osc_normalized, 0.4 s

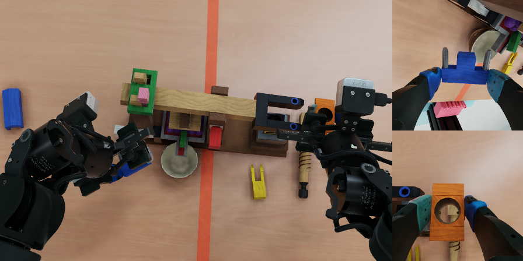R 316 -182 121, 74 4 -67, -6 -99 -12, 30. L 237 106 90, 13 -42 -90, 37 -82 44, 47. Camera 44 4 914, 29 1 -96, 3 -100 0

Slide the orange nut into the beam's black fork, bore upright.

[0.004, -0.001, 0.004, 0.005, 0.007, -0.001, 1.00, -0.020, -0.230, 0.174, -0.378, -0.073, 0.213, 0.96]
